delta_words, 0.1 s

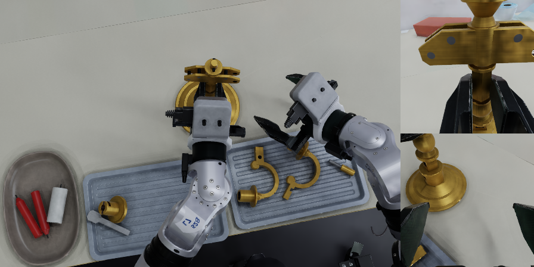R 119 740 228, -68 51 53, 62 2 78, 82. L 15 706 244, 3 17 98, 100 4 -3, 15. Camera 822, 0 97 23, 100 0 0

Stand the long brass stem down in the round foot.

R right 0 L left 3 down 4 near 4 tipaway 2 tipright 2 close 15
